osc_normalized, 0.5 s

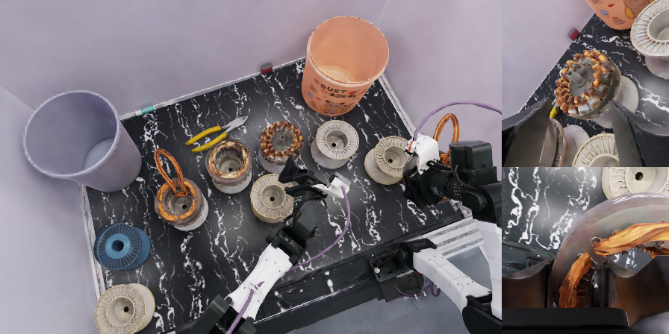R 178 -310 246, 48 13 -87, 30 -95 2, 35. L 329 -73 213, 85 -51 -16, -49 -63 -61, 63. Camera 122 145 1045, 29 -11 -95, -33 -94 0

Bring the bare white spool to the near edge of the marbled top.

[-0.019, -0.014, 0.007, 0.001, 0.001, -0.022, 1.00, -0.022, -0.261, -0.311, 0.252, -0.239, -0.153, -0.26]
